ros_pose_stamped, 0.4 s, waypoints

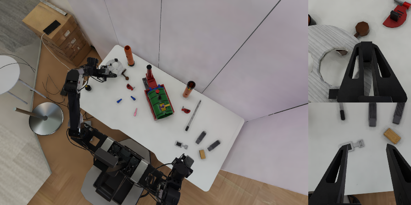R 226 -329 300, 75 -9 -65, -9 -99 4, 45. L 468 377 87, 50 -71 -49, -86 -48 -18, 12. Camera 165 -159 1323, 22 14 -97, 53 -85 0
right_pose: {position: {x: 0.2262, y: -0.3290, z: 0.2995}, orientation: {x: 0.908, y: -0.035, z: 0.416, w: 0.036}}
right_gripper: {position: 0.0449}
left_pose: {position: {x: 0.4679, y: 0.3775, z: 0.0866}, orientation: {x: 0.724, y: -0.473, z: 0.468, w: 0.184}}
left_gripper: {position: 0.0119}

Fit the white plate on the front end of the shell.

right_pose: {position: {x: 0.2901, y: -0.2449, z: 0.3637}, orientation: {x: 0.846, y: -0.041, z: 0.532, w: 0.002}}
right_gripper: {position: 0.0459}
left_pose: {position: {x: 0.4526, y: 0.2631, z: 0.1524}, orientation: {x: 0.553, y: -0.659, z: 0.497, w: 0.116}}
left_gripper: {position: 0.0000}
